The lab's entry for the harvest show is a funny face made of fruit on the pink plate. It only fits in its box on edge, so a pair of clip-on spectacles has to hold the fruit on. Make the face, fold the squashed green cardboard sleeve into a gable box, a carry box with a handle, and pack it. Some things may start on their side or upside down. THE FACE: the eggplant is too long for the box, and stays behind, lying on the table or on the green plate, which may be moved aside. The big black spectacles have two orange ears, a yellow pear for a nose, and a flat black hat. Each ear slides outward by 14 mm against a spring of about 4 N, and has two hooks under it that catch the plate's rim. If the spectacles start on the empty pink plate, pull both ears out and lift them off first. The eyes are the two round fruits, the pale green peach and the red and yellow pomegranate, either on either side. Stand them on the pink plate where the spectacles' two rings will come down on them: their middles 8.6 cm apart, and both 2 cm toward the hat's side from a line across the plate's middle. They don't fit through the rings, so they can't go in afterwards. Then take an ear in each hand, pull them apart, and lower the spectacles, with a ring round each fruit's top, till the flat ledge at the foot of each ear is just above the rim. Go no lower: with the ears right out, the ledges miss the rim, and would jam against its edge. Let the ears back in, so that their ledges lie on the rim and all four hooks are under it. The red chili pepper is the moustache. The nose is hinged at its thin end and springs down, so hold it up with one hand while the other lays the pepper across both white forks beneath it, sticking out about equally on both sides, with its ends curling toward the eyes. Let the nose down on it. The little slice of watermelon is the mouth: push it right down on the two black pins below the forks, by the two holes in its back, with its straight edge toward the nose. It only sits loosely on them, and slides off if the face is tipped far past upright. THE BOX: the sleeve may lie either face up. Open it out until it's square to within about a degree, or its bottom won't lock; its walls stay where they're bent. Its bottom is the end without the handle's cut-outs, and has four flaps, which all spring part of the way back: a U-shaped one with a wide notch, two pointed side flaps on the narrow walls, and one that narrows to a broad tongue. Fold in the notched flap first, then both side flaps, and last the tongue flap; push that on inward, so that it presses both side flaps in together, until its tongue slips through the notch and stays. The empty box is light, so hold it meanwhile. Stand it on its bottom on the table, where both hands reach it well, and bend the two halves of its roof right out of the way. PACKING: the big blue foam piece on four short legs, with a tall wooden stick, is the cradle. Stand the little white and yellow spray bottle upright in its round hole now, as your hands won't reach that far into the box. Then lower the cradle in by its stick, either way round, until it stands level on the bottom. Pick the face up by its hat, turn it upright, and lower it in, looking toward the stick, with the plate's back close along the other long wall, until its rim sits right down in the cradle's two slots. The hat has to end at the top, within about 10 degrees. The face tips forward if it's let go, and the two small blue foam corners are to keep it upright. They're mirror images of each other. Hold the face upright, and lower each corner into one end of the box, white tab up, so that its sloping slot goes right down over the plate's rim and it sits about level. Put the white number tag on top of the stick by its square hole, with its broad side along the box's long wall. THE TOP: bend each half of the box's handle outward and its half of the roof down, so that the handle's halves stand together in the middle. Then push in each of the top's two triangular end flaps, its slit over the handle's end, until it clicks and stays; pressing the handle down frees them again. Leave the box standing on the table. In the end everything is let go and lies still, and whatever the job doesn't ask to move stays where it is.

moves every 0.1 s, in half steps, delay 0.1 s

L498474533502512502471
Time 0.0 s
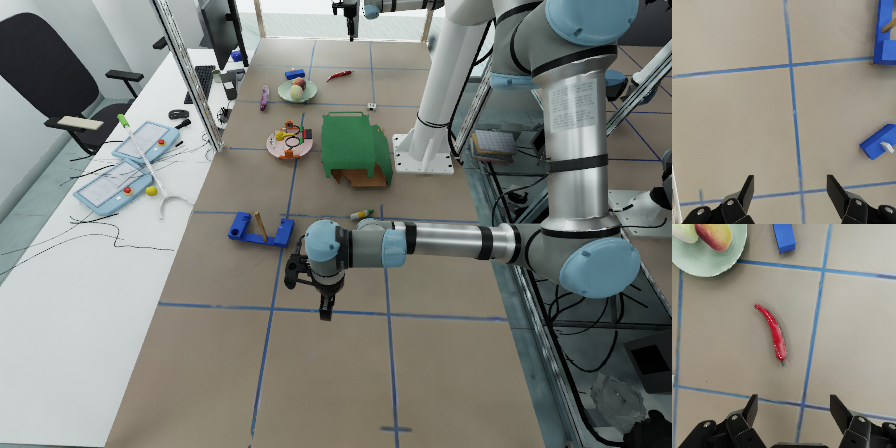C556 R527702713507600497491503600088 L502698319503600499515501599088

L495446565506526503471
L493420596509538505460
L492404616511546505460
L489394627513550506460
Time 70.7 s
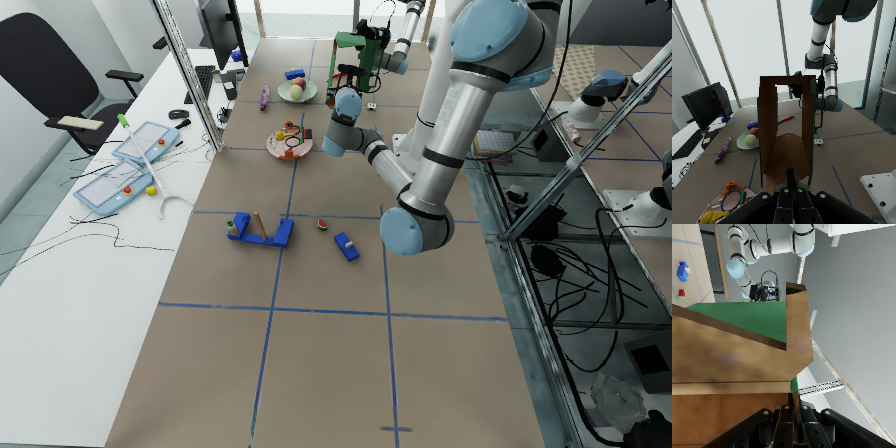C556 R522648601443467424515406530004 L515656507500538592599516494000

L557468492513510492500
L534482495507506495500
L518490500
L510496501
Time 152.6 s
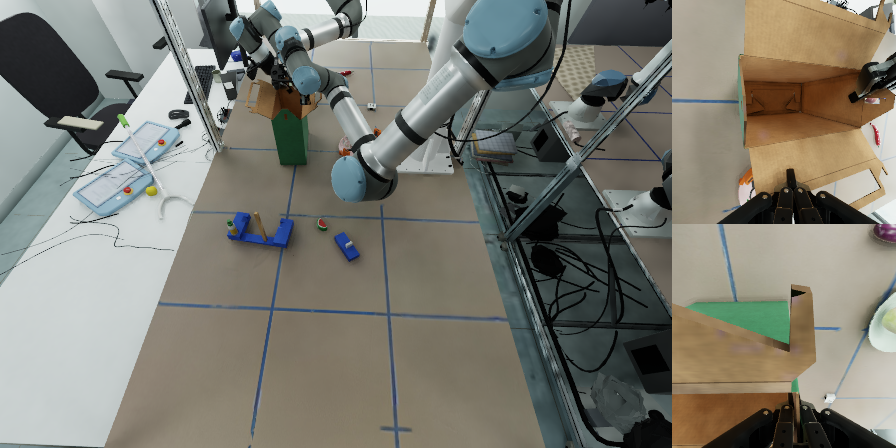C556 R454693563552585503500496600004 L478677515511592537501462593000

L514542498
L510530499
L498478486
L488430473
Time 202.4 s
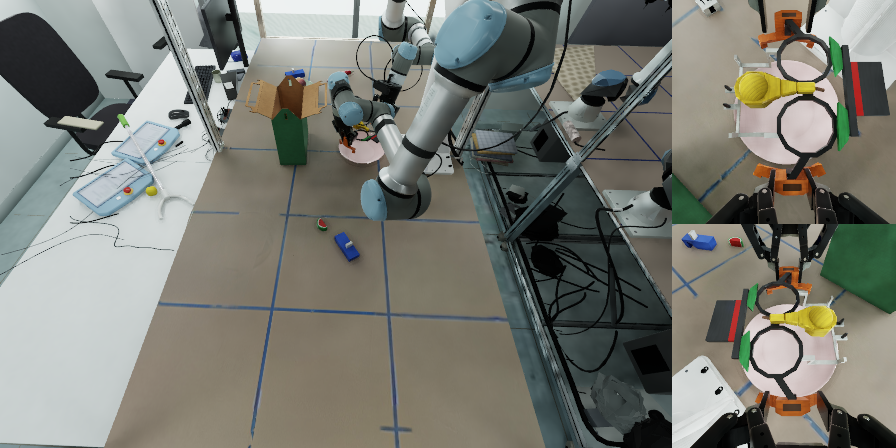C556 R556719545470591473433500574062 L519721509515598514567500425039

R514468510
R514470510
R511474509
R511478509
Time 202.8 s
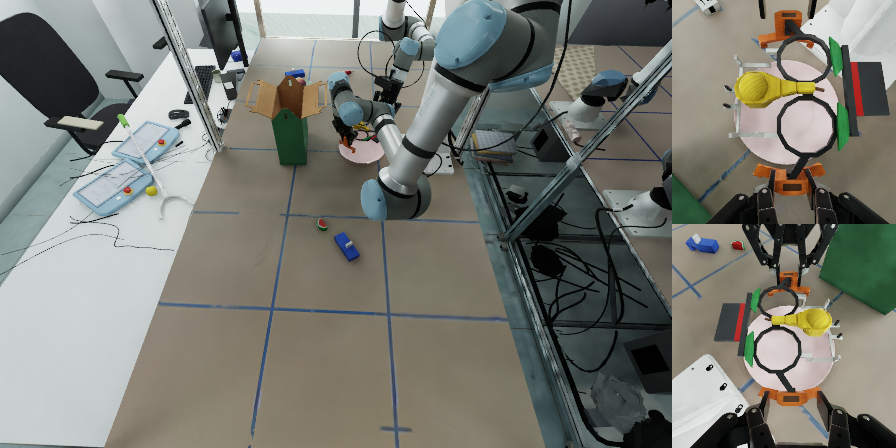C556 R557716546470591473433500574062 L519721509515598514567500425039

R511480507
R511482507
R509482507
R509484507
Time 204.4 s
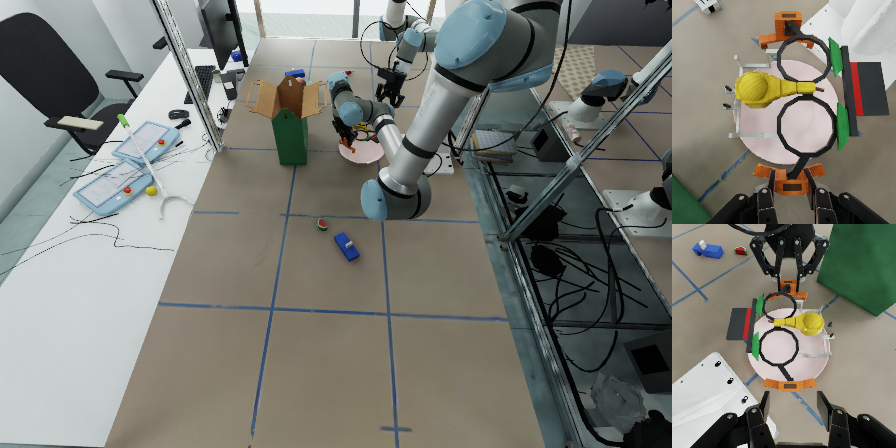C556 R559708548470591473433500574062 L519721509515598514567500425039

R506494503
R506494503
R505494503
R504494501
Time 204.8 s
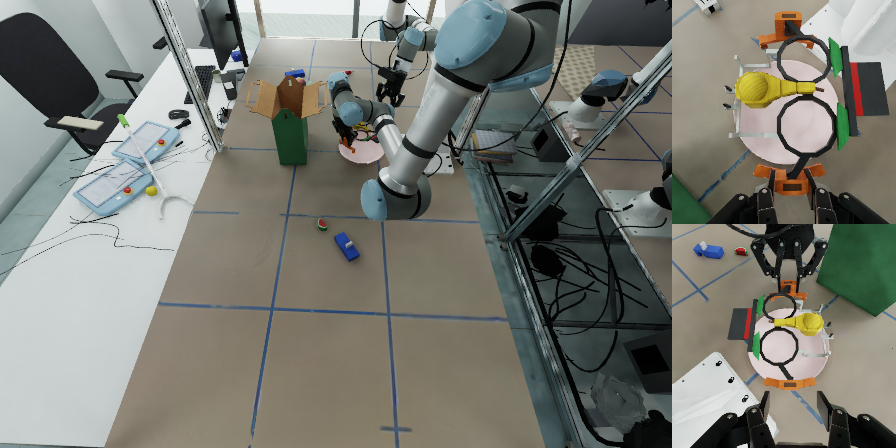C556 R560708548470591473433500574062 L519721509515598514567500425039

R504496501
hold
hold
hold
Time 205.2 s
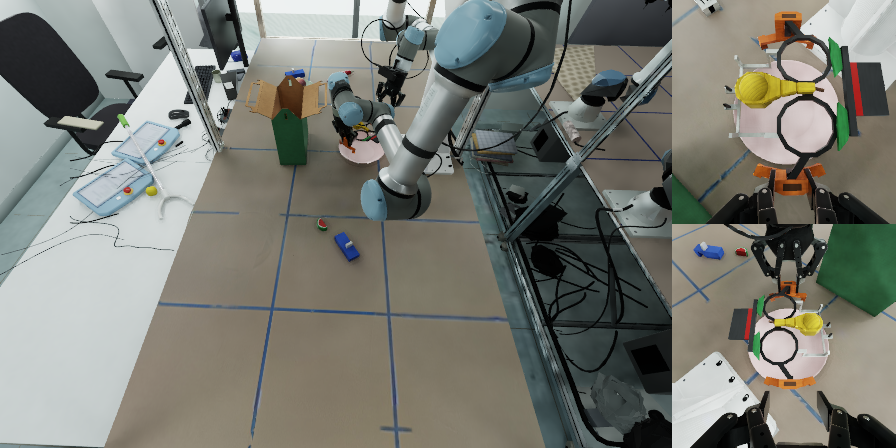C556 R560707548470591473433500574062 L519721509515598514567500425039

hold
R477474523502498500505
R452446545506494497505
R426420567507492495510
R410402581509488495510
R403392588509488493513
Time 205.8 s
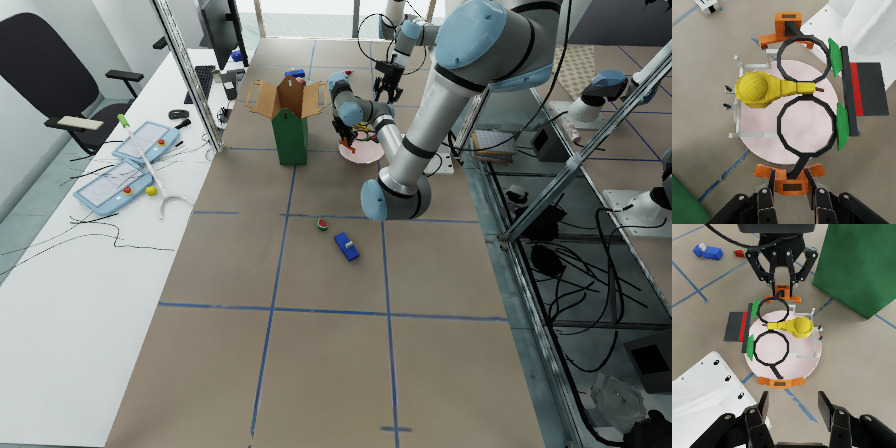C556 R554700553471592474431499573067 L519721509515598514567500425039

R400386593509488493511
R398384593509488493513
R398382593509486493511
R398382593509486493513
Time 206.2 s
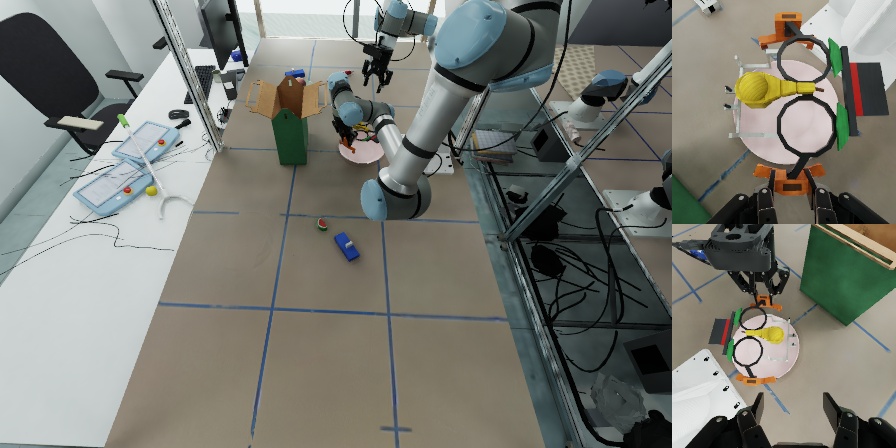C556 R543689563475594476428498569077 L519721509515598514567500425039

R398382593509486493511
R421410571505490495507
R446438550503494495506
R470462528
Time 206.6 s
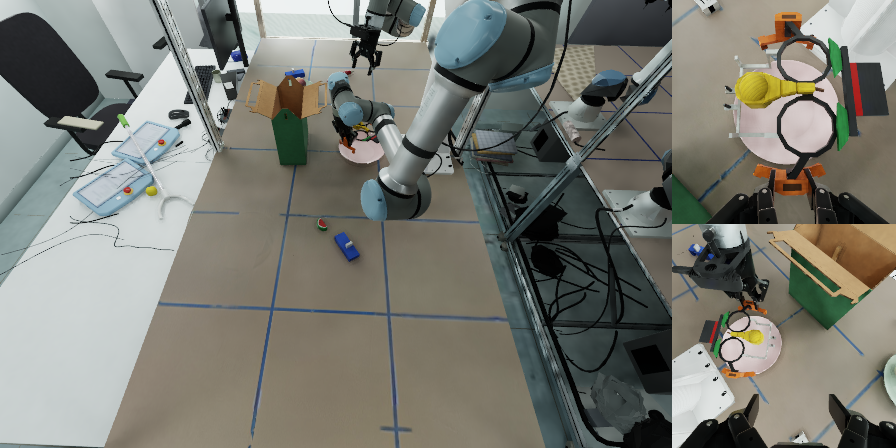C556 R531675574479596479424498565088 L519721509515598514567500425039

R484480514
R493490507
R496494503
hold
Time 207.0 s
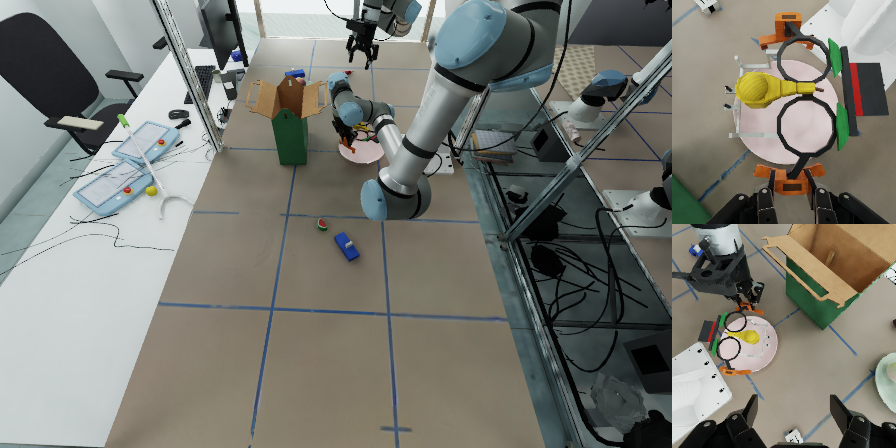C556 R529672576480596479424498565088 L519721509515598514567500425039

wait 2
R490504501
R470520504504498501500
R441544510506496499500
R402572522510492499500
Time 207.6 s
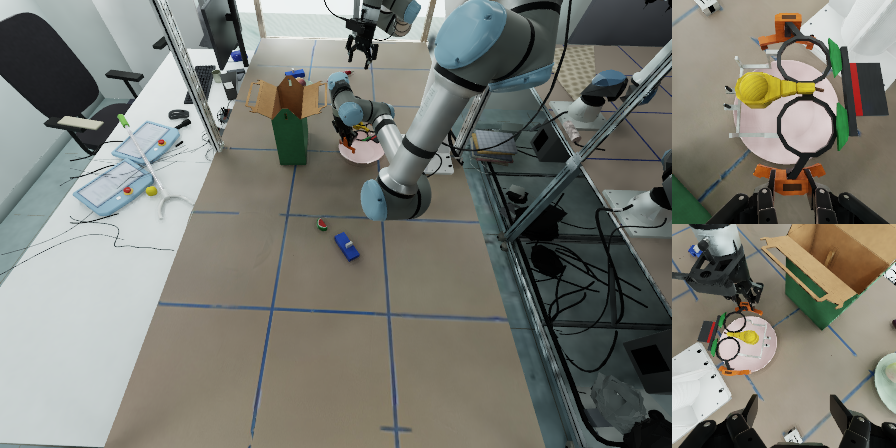C556 R528673576480596479424498565088 L519721509515598514567500425039

R362596541514490496500
R323618567516488496500
R291630597515488494500
R330604586511490494500
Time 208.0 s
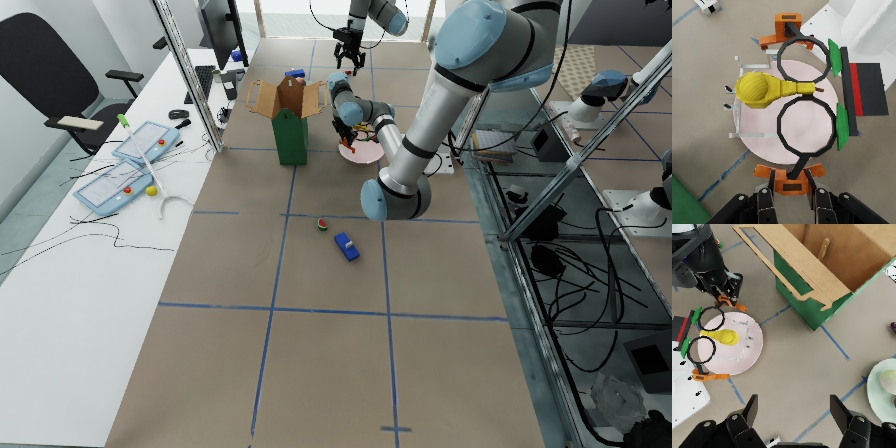C556 R513683580482597484421496561088 L519721509515598514567500425039

R316606616509490493500
R308604645507490493500
R345580624505492493500
R334582656503494494500
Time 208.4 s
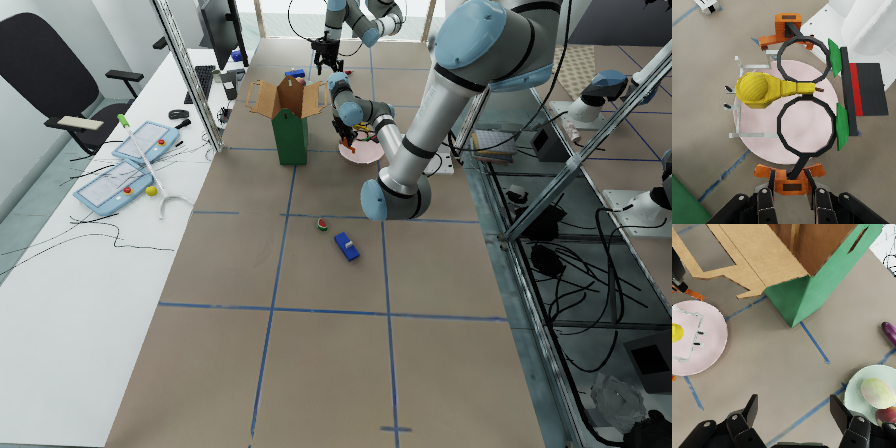C556 R491697593485598488418495558088 L519721509515598514567500425039

R331576683501494494500
R367560651499496496500
R366556674497494496500
R378550682497494496500
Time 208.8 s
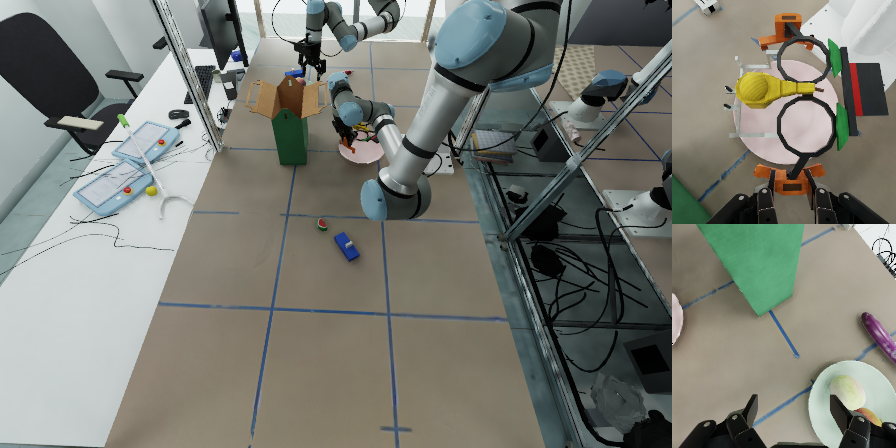C556 R472706612488599488417497556088 L519721509515598514567500425039

R385544689495494497500
R401536677495496497500
R427526641495498497500
R455516597
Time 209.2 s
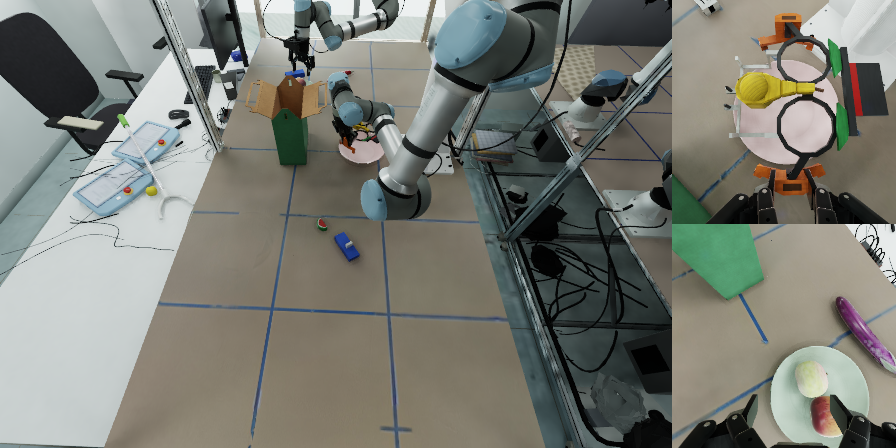C556 R458711633490599487416499554088 L519721509515598514567500425039

R474508558
R486504530
R494502515
R497502506
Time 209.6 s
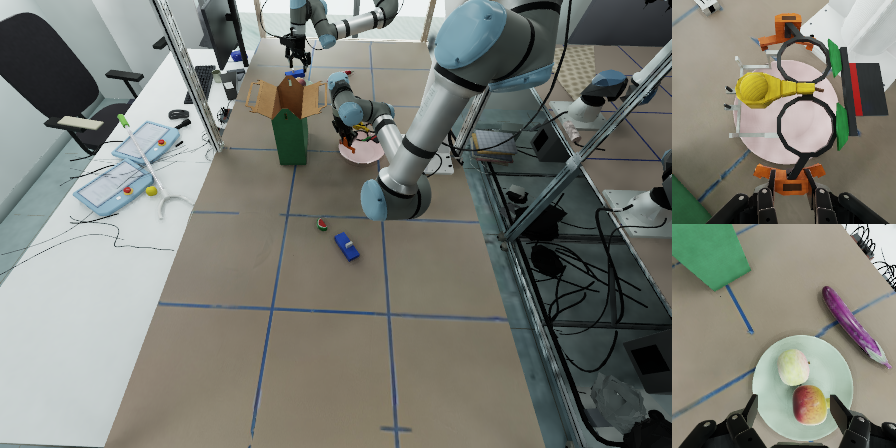C556 R454713642491599486416500554088 L519721509515598514567500425039

R499500504
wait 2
L498502486
L495506450
L490510394
L489512332
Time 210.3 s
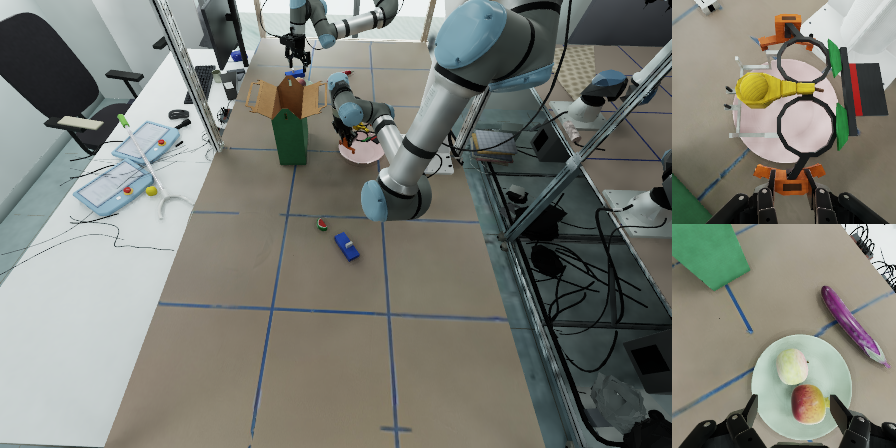C556 R453713643491599485415500553088 L519721507515598514567500425039

L494508277
L502496233500498500490
L507494283
L517480272
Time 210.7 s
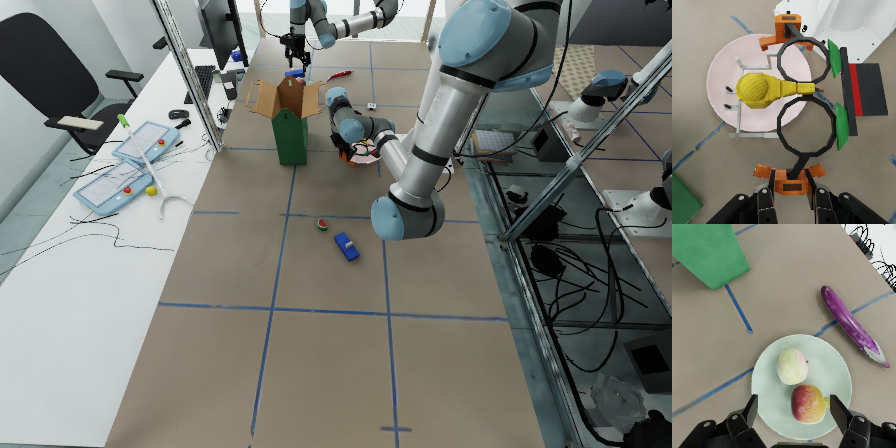C556 R453713643491599485415500553088 L517723483515598514567500426039

L531466270
L542452262
L551442271500498500490
L552442303
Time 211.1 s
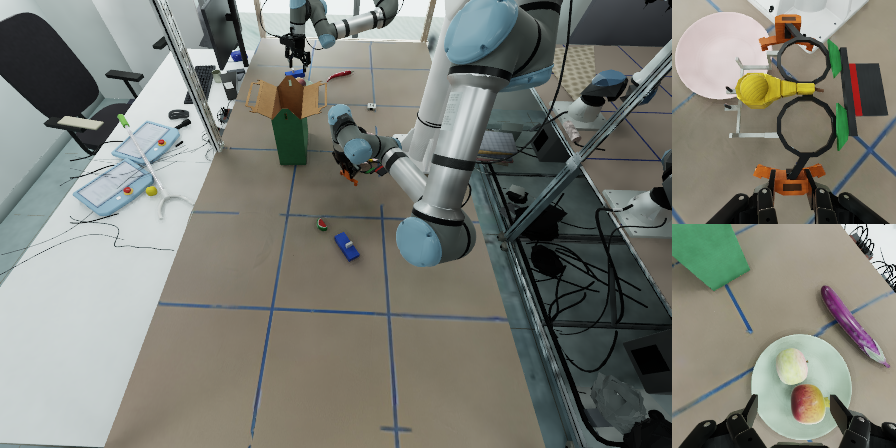C556 R453713643491599485416500553088 L520719455515598514567500426039

L544450353
L533466405
L521478445
L512488472
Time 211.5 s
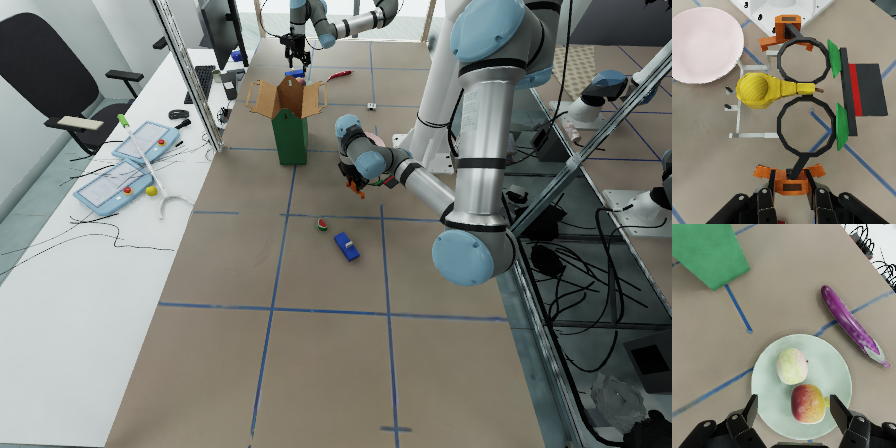C556 R453713643491599485416500553088 L525713436515598514568501427039

L506494487
L503498494
L501500496
hold
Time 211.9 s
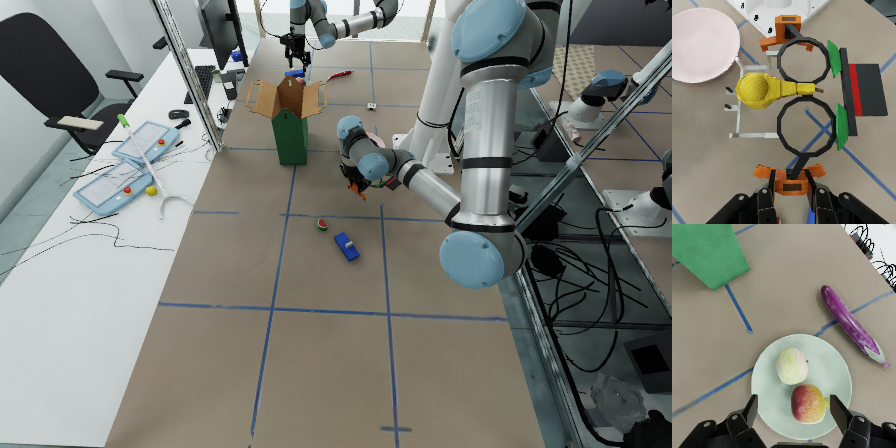C556 R453713643491599485416500553088 L526712434515598514568501427039

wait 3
R495512497
R493522493
R490534489
R488542486
R488544484
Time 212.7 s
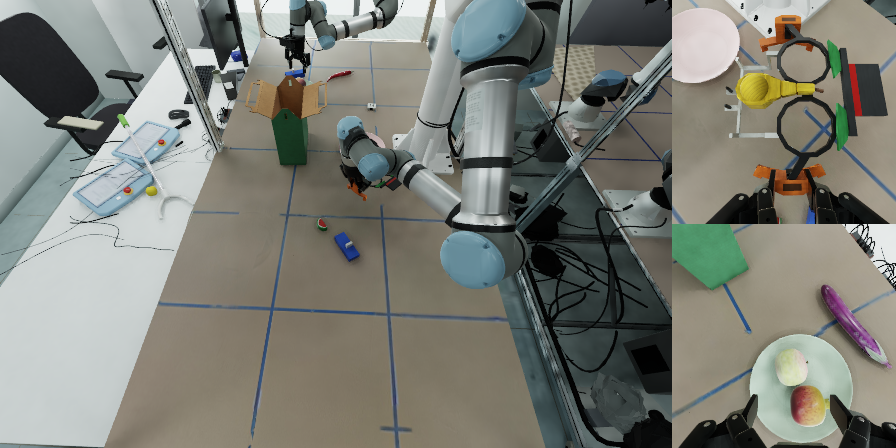C556 R453715643491599485416500554088 L526712433515598514568501427039

R488546484
R487546482
R490542483
R490544485
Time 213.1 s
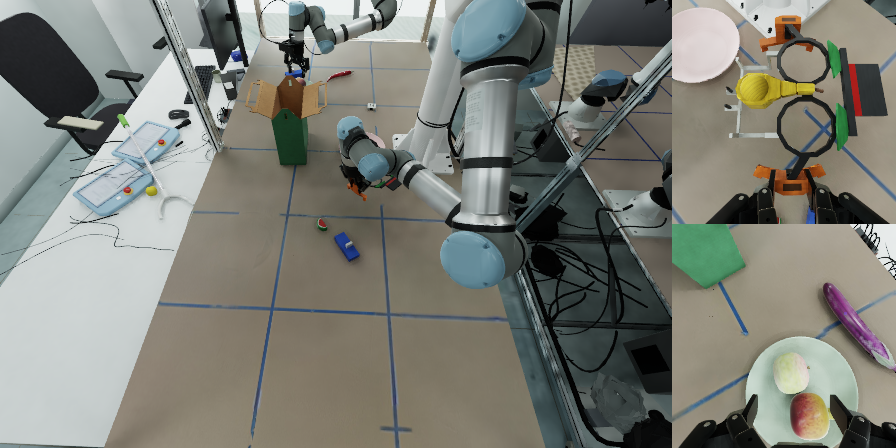C556 R451720641491599485416500554088 L526712433515598514568501427039

R492544487
R492546487
R492548487
R492548487
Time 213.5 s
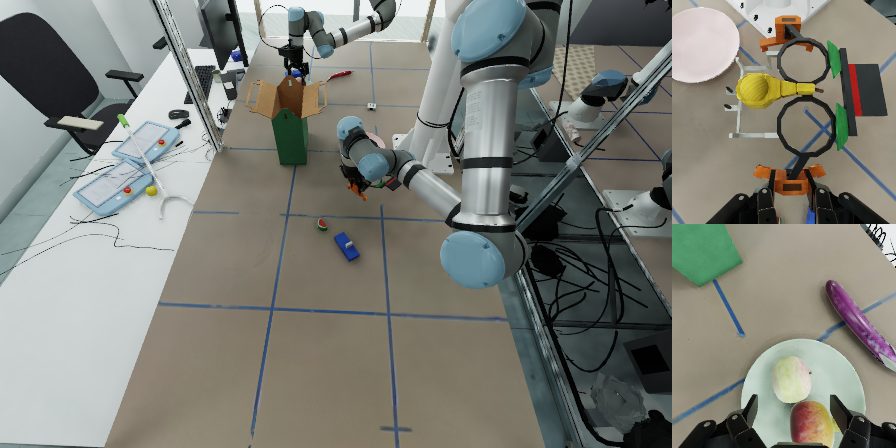C556 R450725640491599485416500554088 L526712433515598514568500427039

R492550487
R492550487
R494544489
R495544491
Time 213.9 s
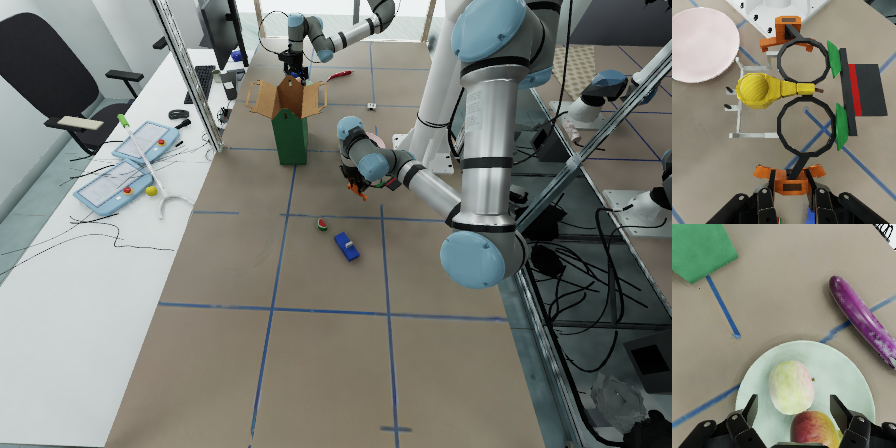C556 R449731638491599485416500554088 L526712433515598514568500427039

R495544491
R495546491
R495542491
R497534492
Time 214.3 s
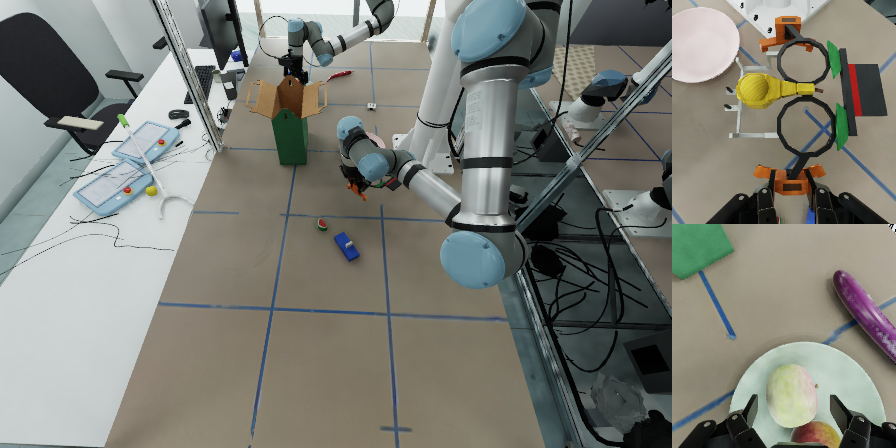C556 R449736638491599485416500554088 L526712433515598514568500427039

R497526492
R499518494500498500460
R499512496500498500460
R499506496500498500460
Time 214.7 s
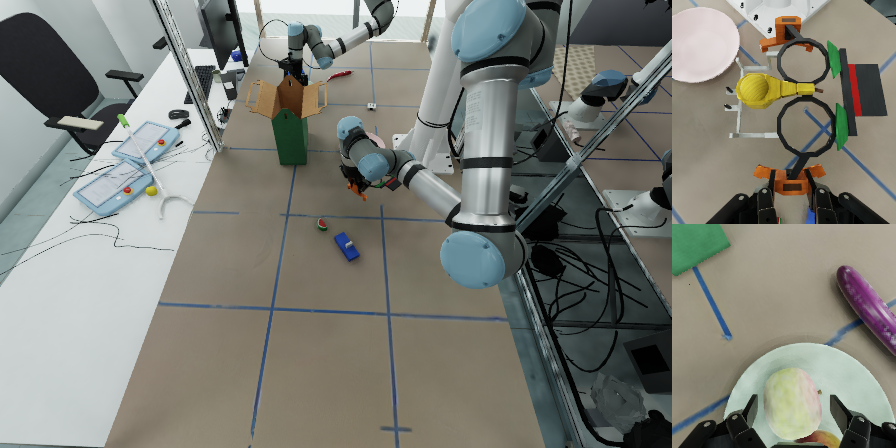C556 R448739637491599485416500554088 L526712433515598514568500427039

R499504496
R499502496500500500460
R500502498500500500460
R502504500500500500460
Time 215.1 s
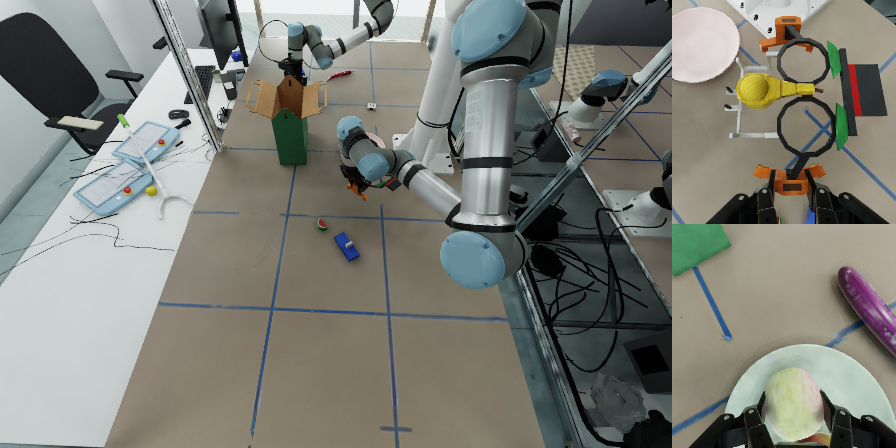C556 R448739637491598485415500553066 L526712433515598514568500427039

R502504500500500500460
R502504500500500500460
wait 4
R502458500
R502414500
R502370500
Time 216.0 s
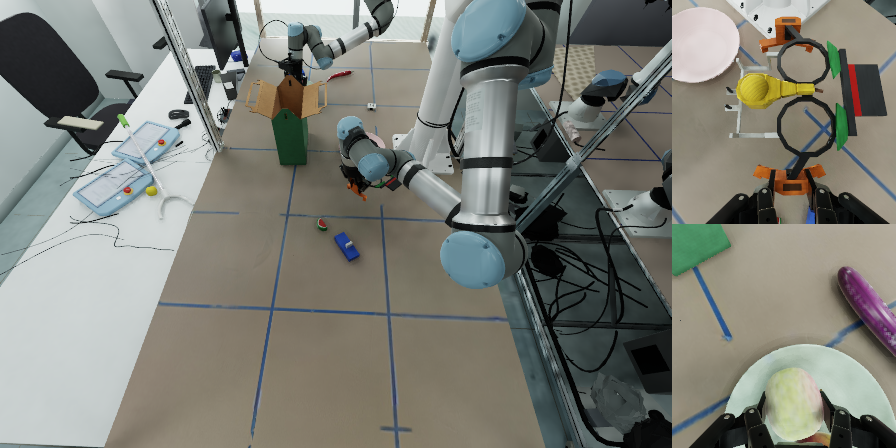C556 R449738636491599485415500553065 L526712433515598514568500427039

R498338502
R500368502
R500406502
R500446502
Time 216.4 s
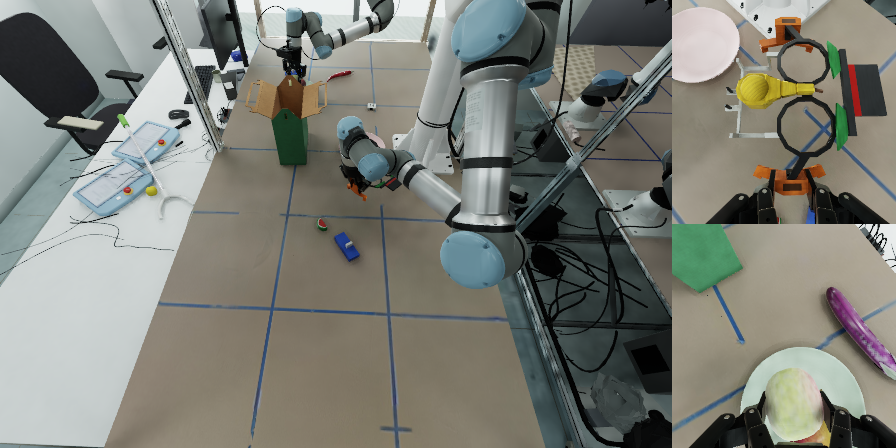C556 R448721636491599485415500553065 L526712433515598514568500427039

R500472502
R500488502
R500494500
hold
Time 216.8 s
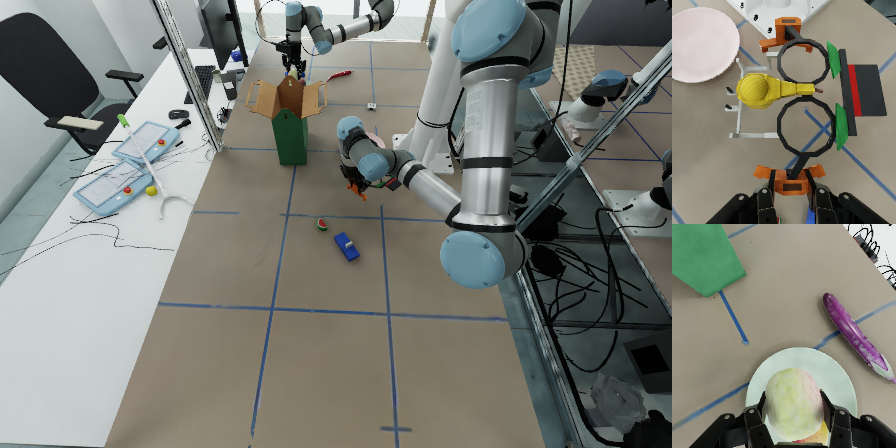C556 R448718637491599485415500553065 L526712433515598514568500427039

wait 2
R521472477
R544444454500504500490
R565418430
R581404414500508500490
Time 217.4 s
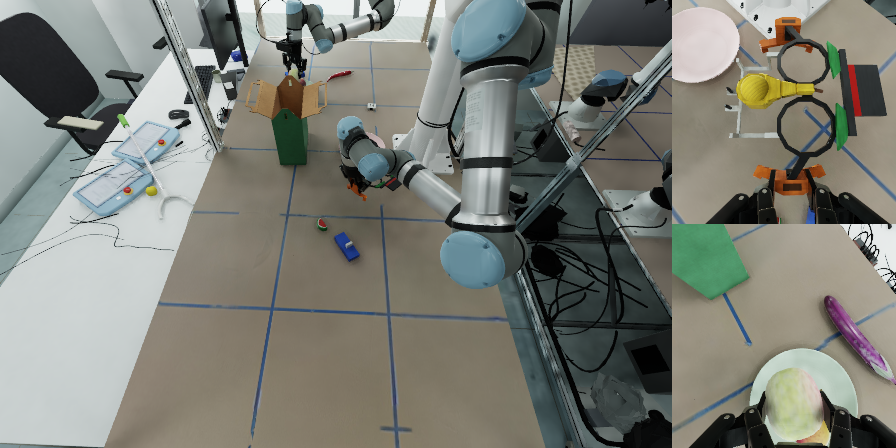C556 R450714634491598485415500553065 L526712433515598514568500427039

R590396405500508500490
R594392402500508500490
R595390400500508500490
R597388400500508500490
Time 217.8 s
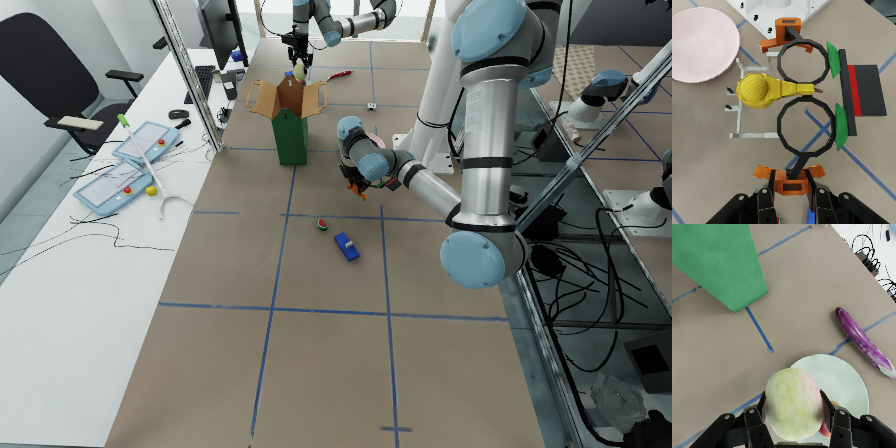C556 R460702623490598485417500556065 L526712433515598514568500427039

R597388400500508500490
R597388400500508500490
R595386398500508500490
R595386398500508500490
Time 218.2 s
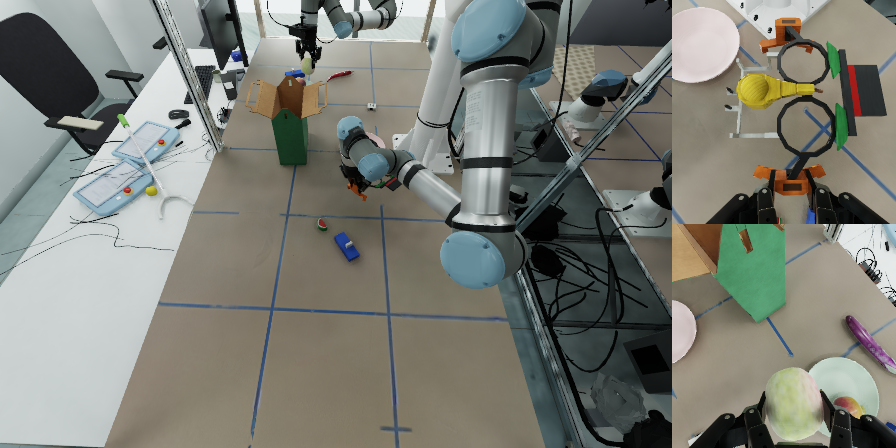C556 R472688612490598486419500559065 L526712433515598514568500427039

R595388398500508500490
R595388400500506500490
R595388400500506500490
R595388400500506500490
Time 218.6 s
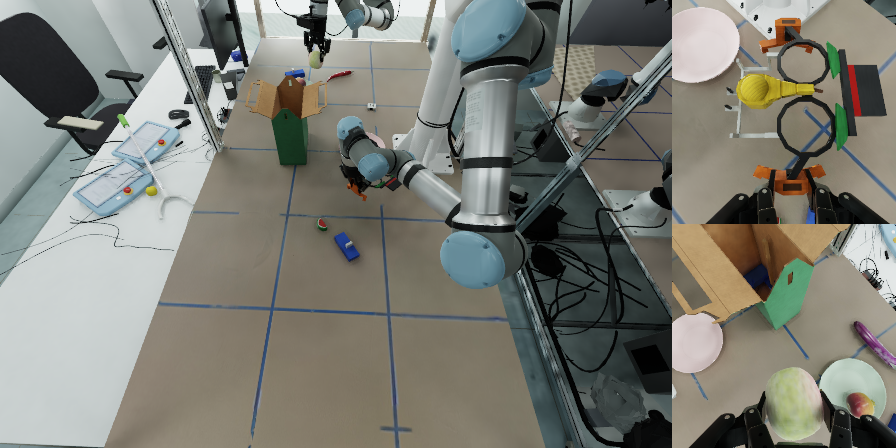C556 R483675599489598486421500562065 L526712433515598514568500427039

R574414423
R551442447
R530468470
R516484484
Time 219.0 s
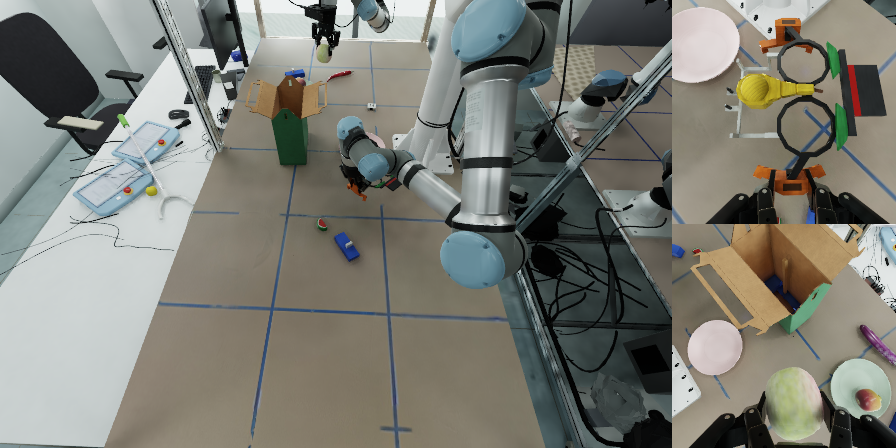C556 R492664590489598487423500563065 L526712433515598514568500427039

R507492491
R503496495
R501498496
hold
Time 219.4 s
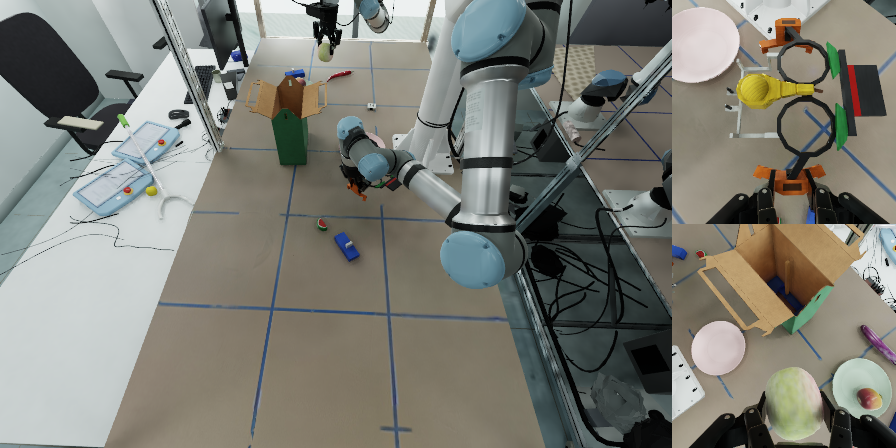C556 R493662589489598487423500564065 L526712433515598514568501427039

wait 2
R503512490
R510540470504502499490
R520584439506504497490
R537636400508506497490
R564682360510508499490
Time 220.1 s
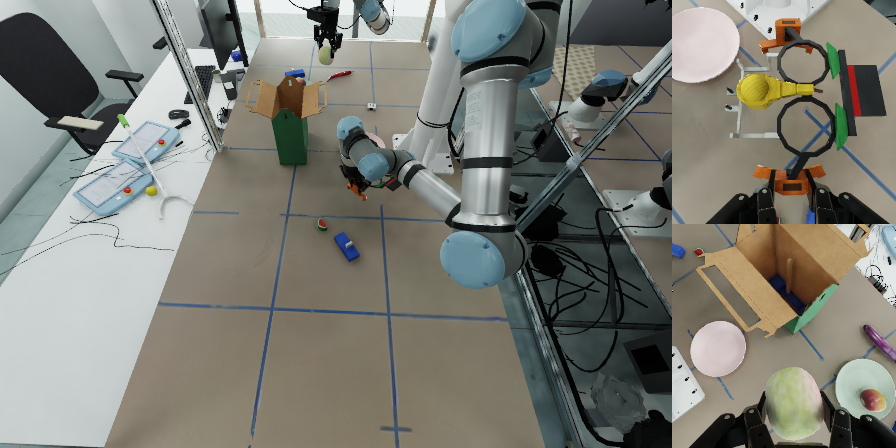C556 R494666585489599488423500564065 L526712433515598514568501427039

R556654381508506499490
R585680357506508501490
R619700336504510501490
R603662365502508502490
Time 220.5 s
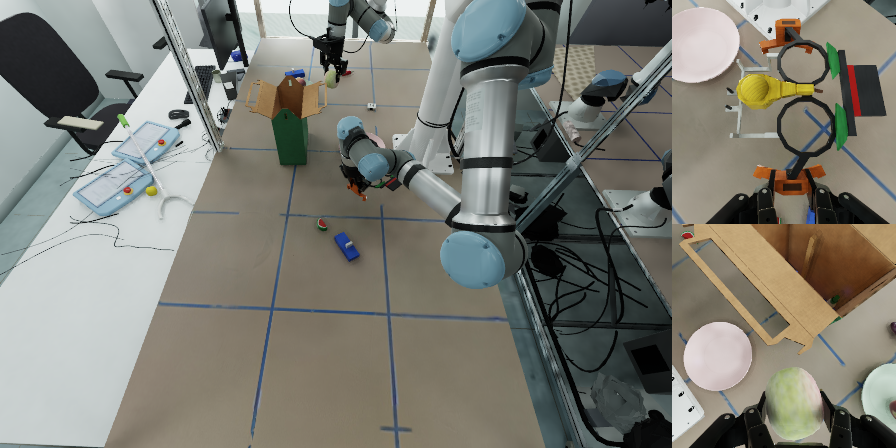C556 R501687570489599492425498566065 L526712433515598514568501427039

R638680346500510502490
R610630386498506500490
R644646371496508501490
R671650363492510501490
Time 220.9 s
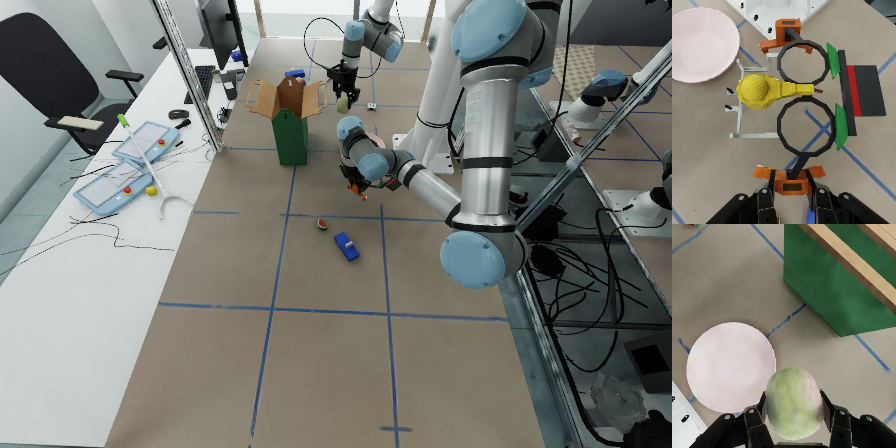C556 R517709551489599493428497569065 L526712433515598514568501427039

R642620390494508501490
R658618389492508501490
R650600403492508501490
R629580422492506501490
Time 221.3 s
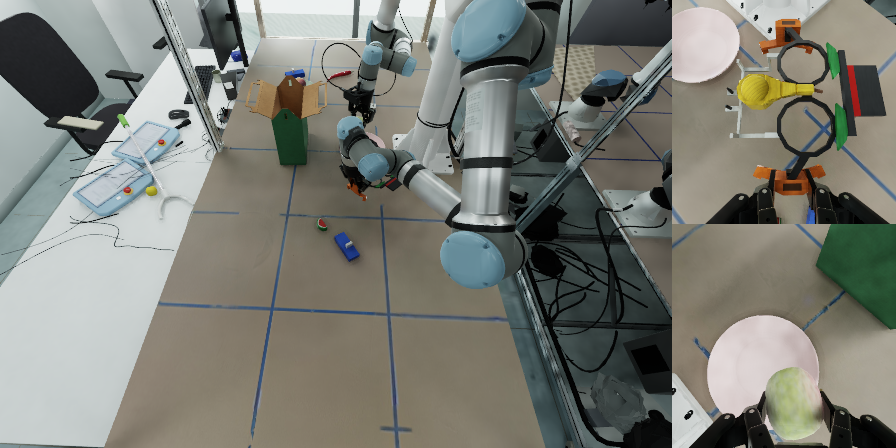C556 R534722539488599491430498572065 L526712433515598514568501427039

R593556445494504501490
R558534468
R532520483
R515510492
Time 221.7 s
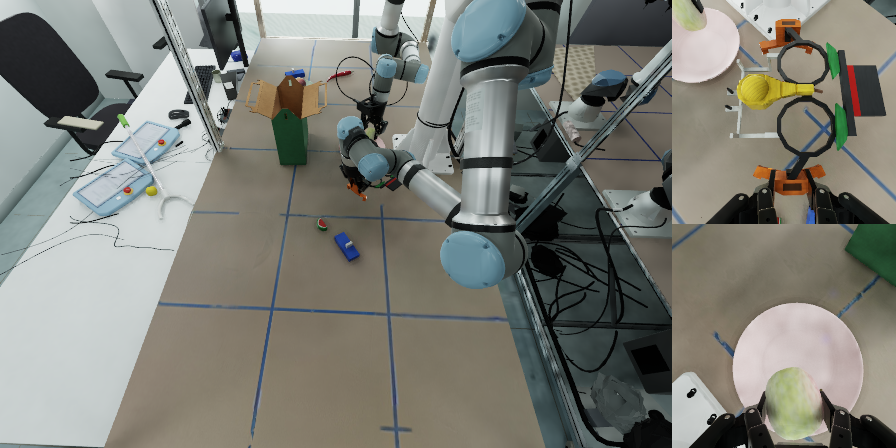C556 R546730531487598488432500573065 L526712433515598514568501427039

R508506497
R504504499
hold
hold
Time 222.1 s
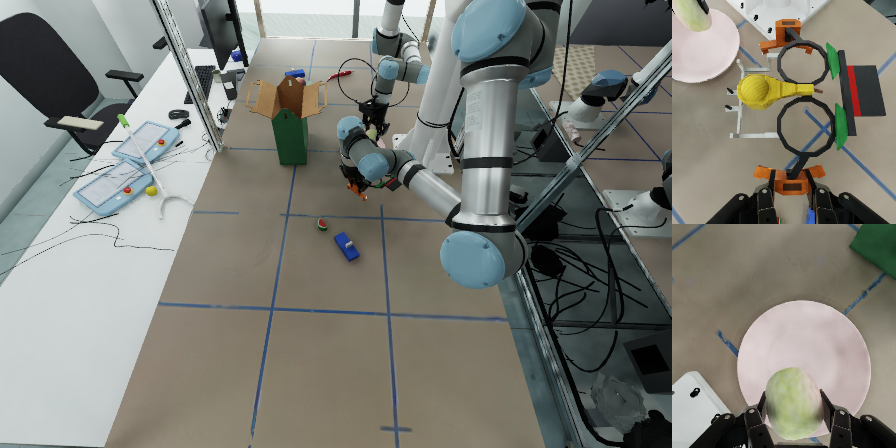C556 R548731530487598488432500573065 L526712433515598514568501427039

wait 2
R498502502
R498504500
R498506500
R498506500
R498506500
R498506500
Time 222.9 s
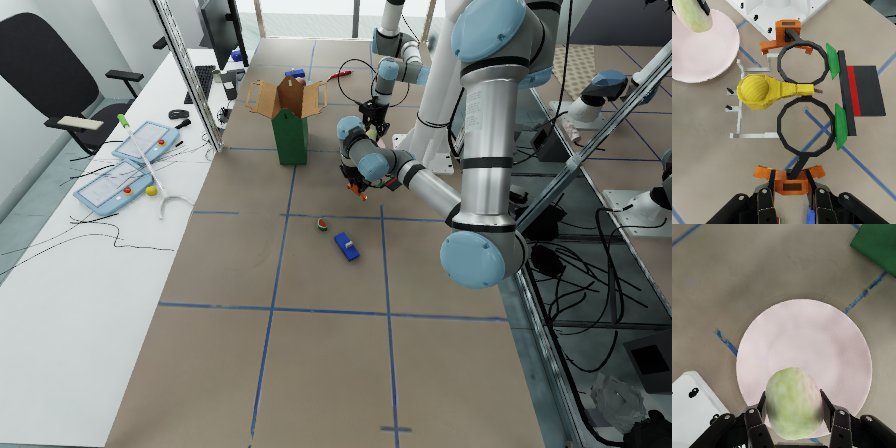C556 R548732530487598488432500573065 L526712433515598514568501427039

R498508500
R500508500
R500508500
R500508500
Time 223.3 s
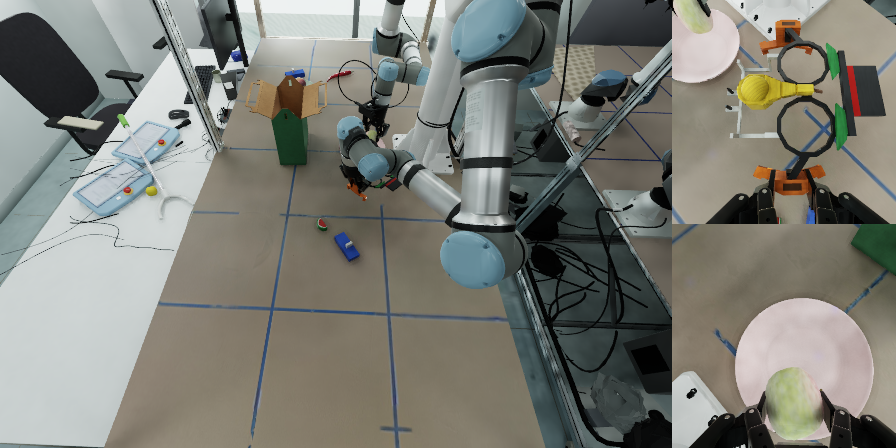C556 R548733530487598488432500573065 L526712433515598514568501427039

R500508500
R500508498
R500508498
R500508498
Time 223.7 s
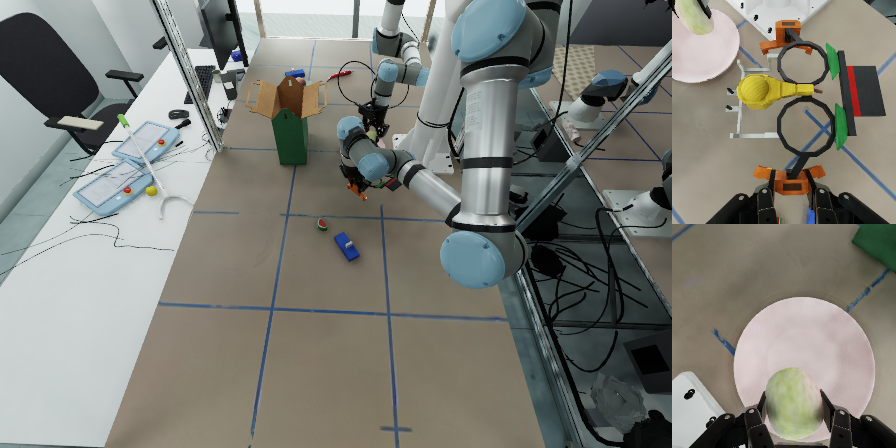C556 R548734530487598488432500573065 L526712433515598514568501427039

R500508500
R500506500
R502506500
R502506500
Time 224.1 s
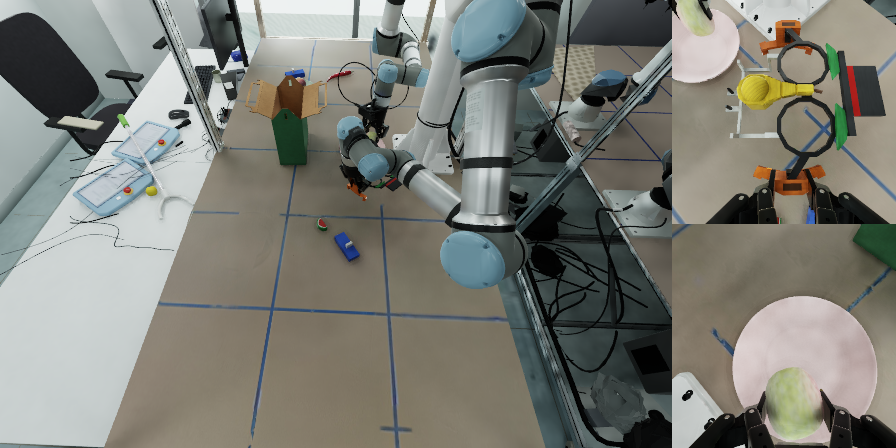C556 R548735530487598488432500573065 L526712433515598514568501427039

R502508500
R500508498
R500508498
R500508498
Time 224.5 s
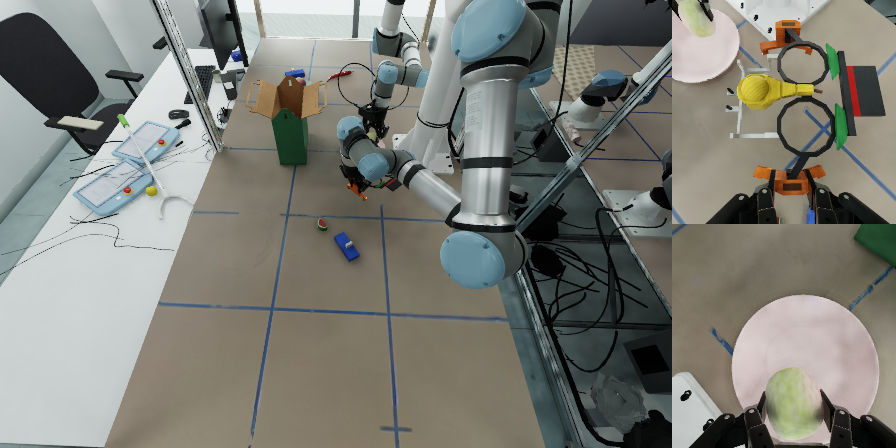C556 R548736530487598488432500573065 L526712433515598514568501427039

R500508498
R500508500
R500508500
R500508500
